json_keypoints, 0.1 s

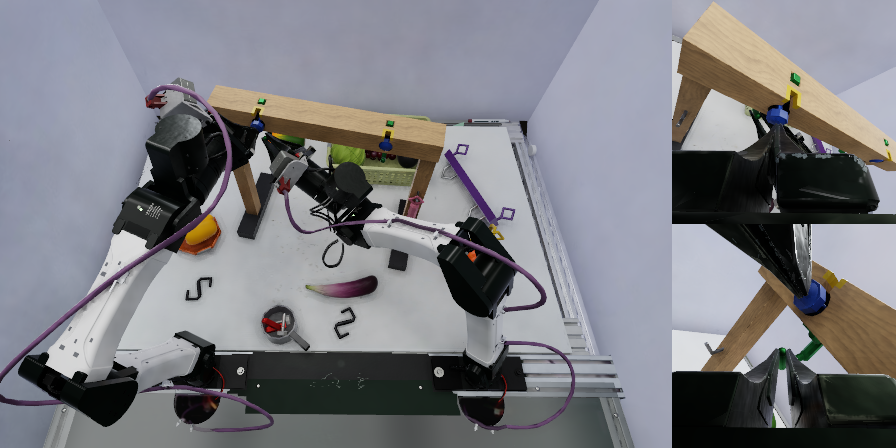R 375 149 341, 48 80 36, 50 -59 63, 9. L 335 167 407, 96 -22 -17, -7 -78 63, 0. Camera -172 21 944, 51 -1 -86, 0 -100 1
{"right": {"points": [317.4, 53.3, 297.1, 367.9, 157.5, 331.6, 382.2, 140.6, 349.8]}, "left": {"points": [219.2, 192.9, 427.1, 333.9, 159.1, 413.4, 335.3, 174.6, 400.8]}}

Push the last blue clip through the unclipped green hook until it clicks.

{"right": {"points": [317.5, 53.1, 297.0, 370.2, 154.8, 334.3, 380.2, 143.0, 347.0]}, "left": {"points": [231.7, 189.3, 426.9, 346.9, 156.4, 414.6, 348.3, 171.8, 402.0]}}
